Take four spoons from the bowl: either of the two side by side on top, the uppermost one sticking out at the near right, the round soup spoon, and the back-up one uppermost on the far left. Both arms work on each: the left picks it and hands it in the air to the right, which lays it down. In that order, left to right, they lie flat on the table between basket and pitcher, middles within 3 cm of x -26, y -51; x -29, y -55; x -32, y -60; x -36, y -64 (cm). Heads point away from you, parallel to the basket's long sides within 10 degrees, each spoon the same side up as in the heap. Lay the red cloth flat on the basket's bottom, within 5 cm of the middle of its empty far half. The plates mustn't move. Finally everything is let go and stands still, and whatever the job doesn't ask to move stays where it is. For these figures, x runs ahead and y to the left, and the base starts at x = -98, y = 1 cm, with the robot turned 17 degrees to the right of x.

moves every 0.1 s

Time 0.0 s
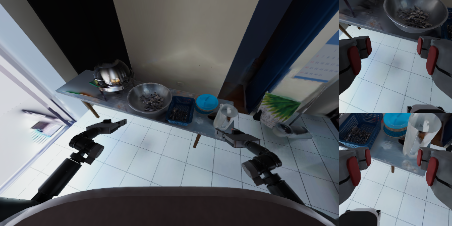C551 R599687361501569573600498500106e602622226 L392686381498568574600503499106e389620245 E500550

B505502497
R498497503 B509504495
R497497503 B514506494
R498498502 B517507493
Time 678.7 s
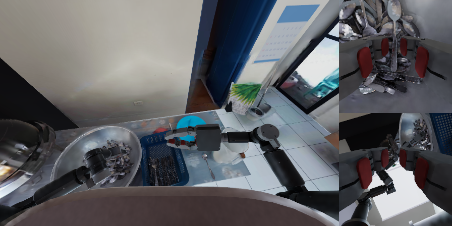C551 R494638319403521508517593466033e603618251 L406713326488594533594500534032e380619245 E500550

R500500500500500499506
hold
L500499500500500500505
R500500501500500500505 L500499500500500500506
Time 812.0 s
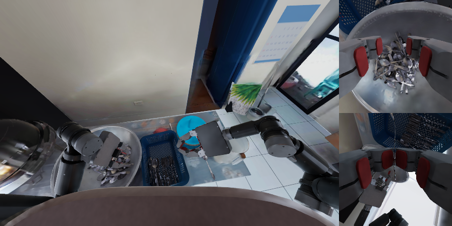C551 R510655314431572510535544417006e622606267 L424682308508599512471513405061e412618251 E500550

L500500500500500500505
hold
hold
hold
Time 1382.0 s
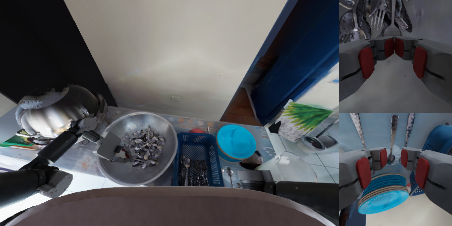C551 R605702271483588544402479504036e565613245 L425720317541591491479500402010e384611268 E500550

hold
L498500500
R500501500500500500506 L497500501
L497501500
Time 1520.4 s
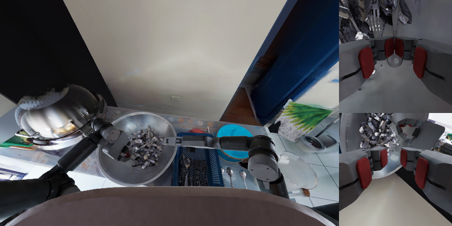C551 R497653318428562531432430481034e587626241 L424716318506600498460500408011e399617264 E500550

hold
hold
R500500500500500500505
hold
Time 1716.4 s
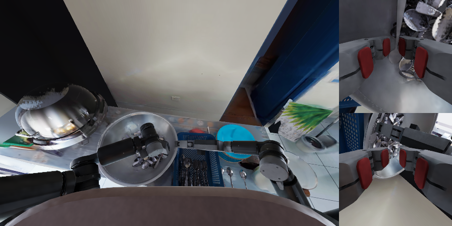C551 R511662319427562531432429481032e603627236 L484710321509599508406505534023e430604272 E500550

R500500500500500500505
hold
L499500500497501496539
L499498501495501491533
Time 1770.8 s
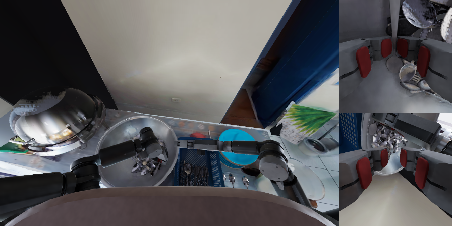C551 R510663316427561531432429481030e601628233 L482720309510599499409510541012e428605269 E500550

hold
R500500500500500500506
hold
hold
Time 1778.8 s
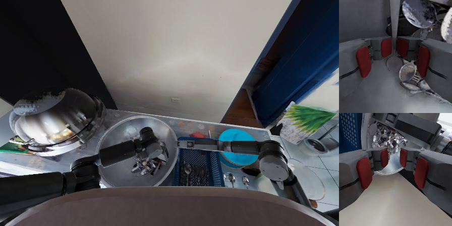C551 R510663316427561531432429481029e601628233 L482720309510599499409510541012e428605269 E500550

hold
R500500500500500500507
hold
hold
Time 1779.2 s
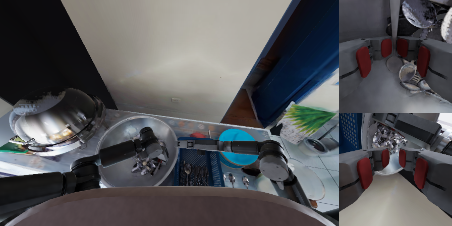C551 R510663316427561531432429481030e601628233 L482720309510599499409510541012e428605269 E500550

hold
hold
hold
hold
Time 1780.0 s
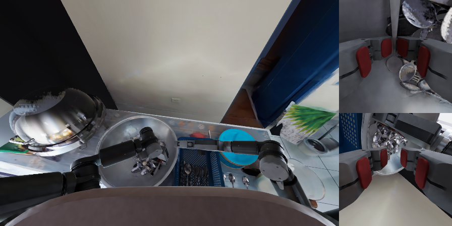C551 R510663316427561531432429481033e601628233 L482720309510599499409510541012e428605269 E500550

hold
hold
R500500500500500500506
hold
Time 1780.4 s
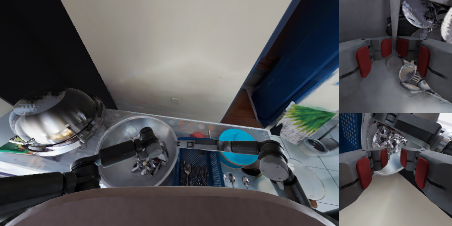C551 R510663316427561531432429481034e601628233 L482720309510599499409510541012e428605269 E500550

hold
R500500500500500500505
hold
hold
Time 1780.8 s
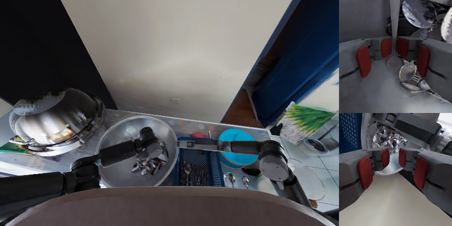C551 R510663316427561531432429481030e601628233 L482720309510599499409510541012e428606269 E500550

L499499498
L499497497
L498496496
L498495496
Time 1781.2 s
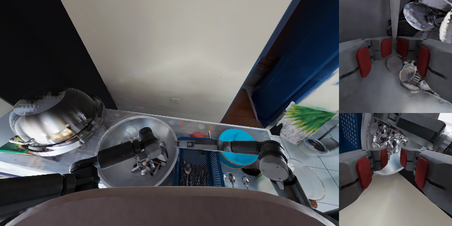C551 R510663316427561531432429481034e601628233 L481719307511599499409510541012e427607268 E500550

L499495497
L500495499
L499495499
L499495499
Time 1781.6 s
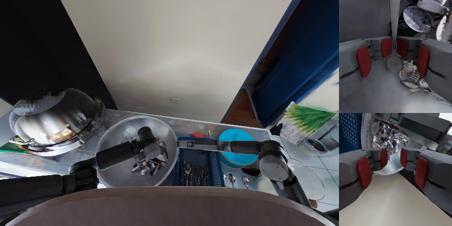C551 R510663316427561531432429481034e601628233 L481717306511599499409510541012e426608267 E500550

L500497499
hold
R500500500500500500506
hold
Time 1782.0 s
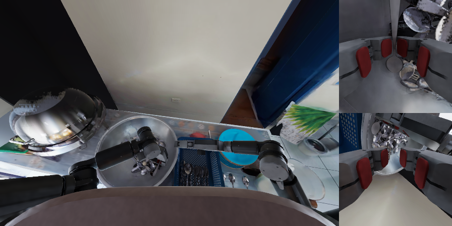C551 R510663316427561531432429481029e601628233 L481716306511599499409510541012e426608267 E500550

hold
R500500500500500500507
hold
hold
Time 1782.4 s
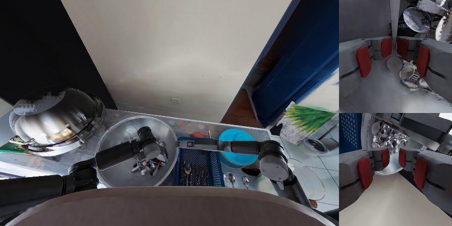C551 R510663316427561531432429481027e601628233 L481716306510599499409510541012e426608267 E500550

R500500500500500500506
hold
hold
R500500500500500500505
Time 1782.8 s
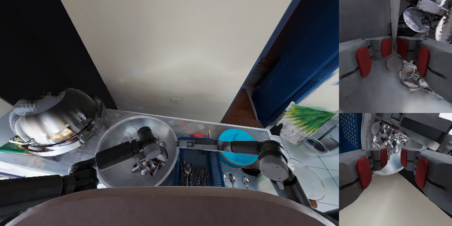C551 R510663316427561531432429481034e601628233 L481716306510599499409510541012e426608267 E500550

hold
hold
hold
R500500500500500500505
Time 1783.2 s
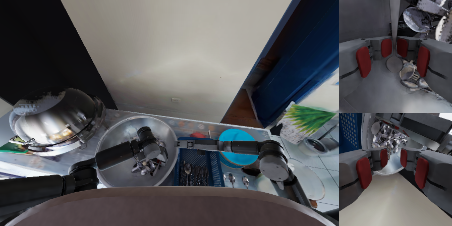C551 R510663316427561531432429481032e601628233 L481716306510599499409510541012e426608267 E500550

hold
hold
R500501500500500500507
hold
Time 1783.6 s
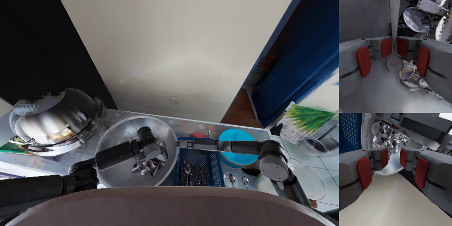C551 R510663316427561531432429481029e601628233 L481716306510599499409510541012e426608267 E500550

hold
R500500500500500500507
hold
hold
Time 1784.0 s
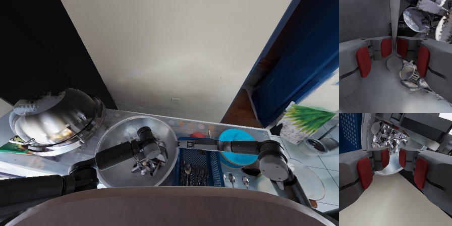C551 R510663316427561531432429481031e601628233 L481716306510599499409510541012e426608267 E500550

hold
hold
hold
hold
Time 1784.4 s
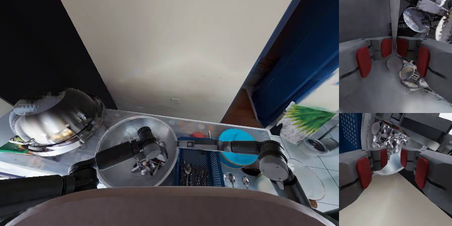C551 R510663316427561531432429481035e601628233 L481716306510599499409510541012e426608267 E500550

hold
hold
hold
hold
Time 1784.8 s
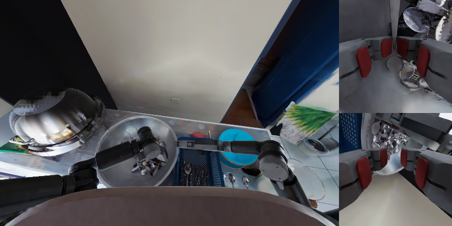C551 R510663316427561531432429481034e601628233 L481716306510599499409510541012e426608267 E500550

hold
hold
R500500500500500500507
hold
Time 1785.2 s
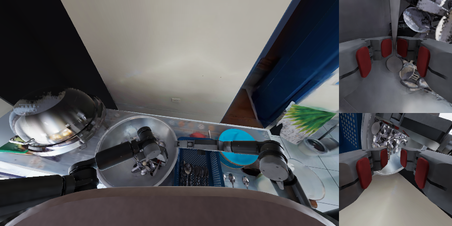C551 R510663316427561531432429481030e601628233 L481716306510599499409510541012e426608267 E500550

hold
R500500500500500500506
hold
hold
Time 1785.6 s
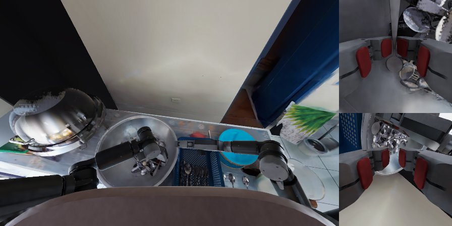C551 R510663316427561531432429481031e601628233 L481716306510599499409510541012e426608267 E500550

R500500499500500500505
hold
hold
R500500500500500500505
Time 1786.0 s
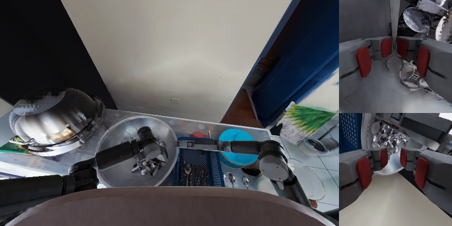C551 R510663316427561531432429481034e601628233 L481716306510599499409510541012e426608267 E500550

hold
hold
hold
hold
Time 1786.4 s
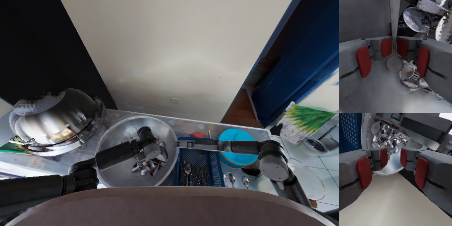C551 R510663316427561531432429481031e601628233 L481716306510599499409510541012e426609267 E500550

L499495501
L498489502
L498486502
L498489501
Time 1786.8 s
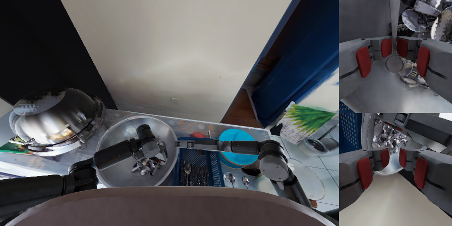C551 R510663316427561531432429481029e601628233 L480712306510599499409510541012e425609267 E500550

L499490503
L499488504500499499500
L499486505500498498500
L498491503
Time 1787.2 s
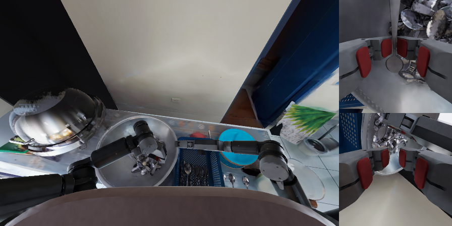C551 R510663316427561531432429481028e601628233 L480707308512599499409511540012e424609267 E500550

L500493506499498498500
L501491509498496496500
L500490511499495495500e487498509
R500500500500500500505 L500494507500497497500e488499507
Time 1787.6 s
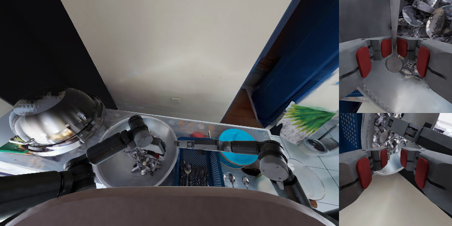C551 R510663316427561531432429481033e601628233 L480703311517599498408517534012e421608270 E500550

L500495508499497497500
L501494511498495494500
R500500500500500500506 L501493513499493493500
L500495510499495495500
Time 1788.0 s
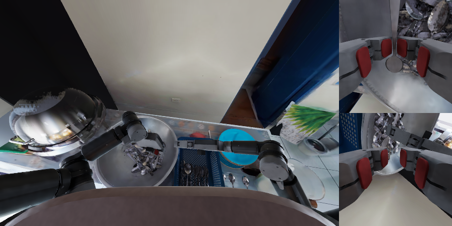C551 R510663316427561531432429481029e601628233 L480700315525597498407525527012e417608272 E500550

L501495510499495495500e487497508
L501494512498494495500e486496509
L500494513498494495500
L501494511499495495500
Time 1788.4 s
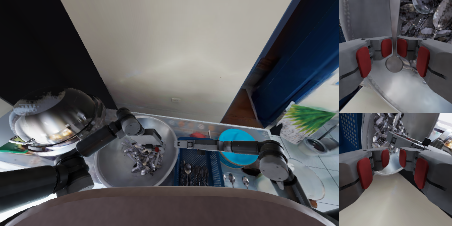C551 R510663316427561531432429481027e601628233 L481698320533594497407533519012e412607274 E500550

L501495510499495495500
R500501500500500500505 L502494511498494494500
L502494512498494494500
L501495511499495495500
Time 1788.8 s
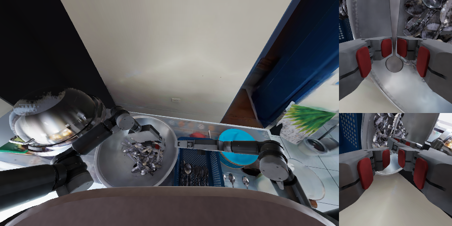C551 R510663316427561531432429481028e601628233 L482695324541591498409541510012e410607274 E500550

R500500500500500500505 L501495510499495495500
L501494511499494494500
L501493512499494494500
R500500500500500500505 L501495509499495495500e491500501
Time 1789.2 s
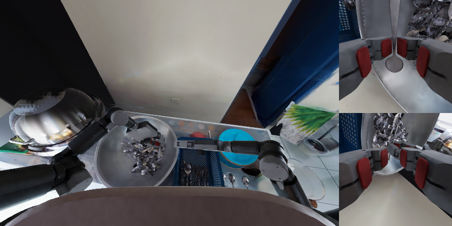C551 R510663316427561531432429481033e601628233 L483693329548588501412548503012e407608274 E500550

R497503500 L502494508500495495500
R494505500 L502492509500494494500
R493506500 L503492508500493494500
R495504500 L501496505500496497500
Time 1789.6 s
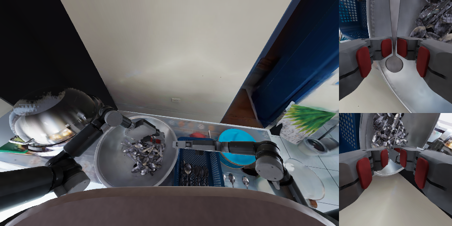C551 R508664316427561531432429481032e600628232 L484690332555584505417555495012e404610272 E500550

R496504500 L501496503501496497500
R495505500e502500501 L502493504502494496500
R494505500500500499506 L503494503501495496500
R495505500 L503495502501496496500
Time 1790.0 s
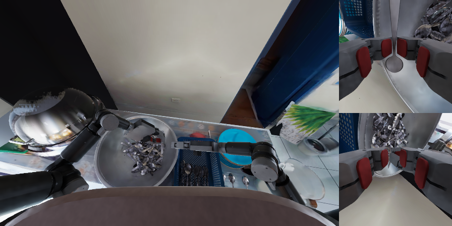C551 R505667316428562531432430481028e599628232 L485687334559580511421560491012e403614267 E500550

R495503500 L502495502501496497500
R496504499500500500505 L501496502501496497500
R496503500 L502496502501496497500
R496503500 L502496502501496498500
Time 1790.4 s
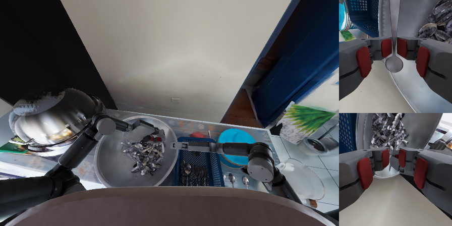C551 R504668316428562531431430481027e598628232 L486685335561577516424563487012e402617263 E500550

R497503500 L501497502501497498500
R497503500500500500505 L501497501501498498500
R498502500 L501498501500498498500
R498501500 L501498501
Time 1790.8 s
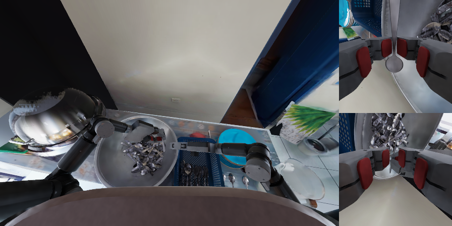C551 R502669316428562531431430481029e597628232 L487683336563575519426566485012e402618261 E500550

R498502500500500500505 L501498501501498499500
R498502500 L501497501501498498500
R498502500 L501498500500498498500
R498501500500500500507 L501498501
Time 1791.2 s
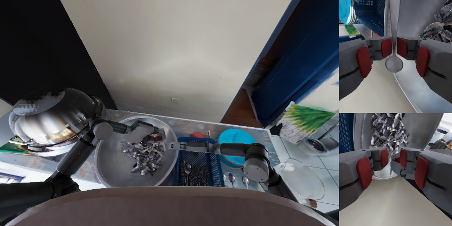C551 R502669316428562531432430481032e597628232 L487682336564574521428567484012e402619259 E500550

L501498501501499499500
R499501500e504500502 L501498501501498499500
R499502500500500500506e504500502 L500499501
R499503499 L501498501500499499500
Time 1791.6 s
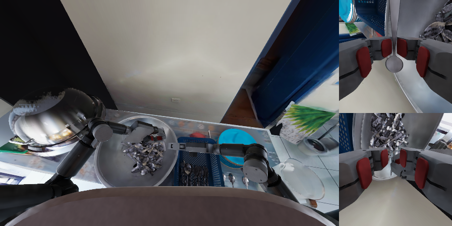C551 R501670316428562531432430481028e598628232 L487682337564573523429568483012e402620257 E500550

R498501500 L501498501500499499500
R498501500500500500505 L501498501500498499500
R498502500 L501498501501498499500
R499502500 L501498501501499499500
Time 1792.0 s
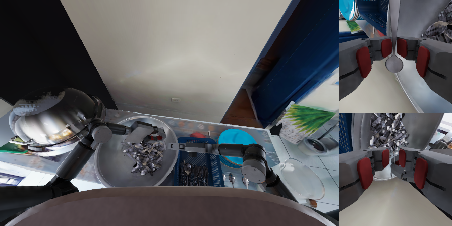C551 R500671316428562531432430481027e597628232 L488681337565572525430569481012e403621256 E500550

R499501500 L500499501500499499500
R499501500500500500505
hold
hold
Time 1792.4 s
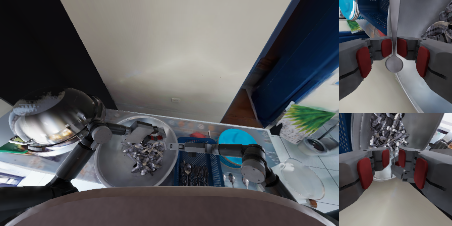C551 R500671316428562531432430481029e597628232 L488680337565571526431570481012e403621255 E500550

R500500500500500500506
hold
hold
R500500500500500500507
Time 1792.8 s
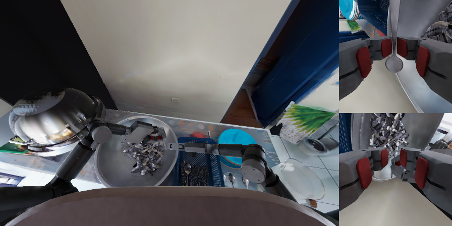C551 R500671316428562531432430481032e597628232 L488680337565571526431570481012e403621255 E500550

hold
hold
R500500500500500500505
hold
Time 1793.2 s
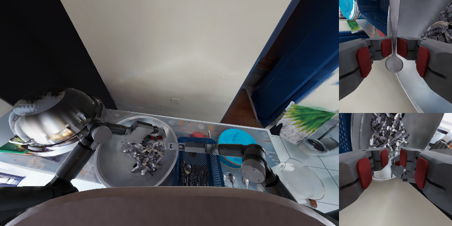C551 R500671316428562531432430481029e597628232 L488680337565571526431570481012e403621255 E500550

hold
hold
R500500500500500500505
hold
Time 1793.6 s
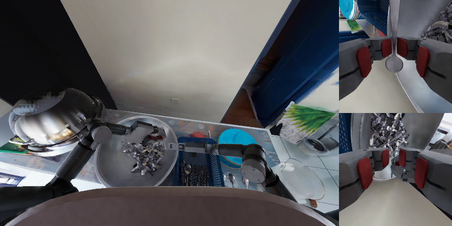C551 R500671316428562531432430481028e597628232 L488680337565571526431570481012e403621255 E500550

hold
R500500500500500500506
hold
hold
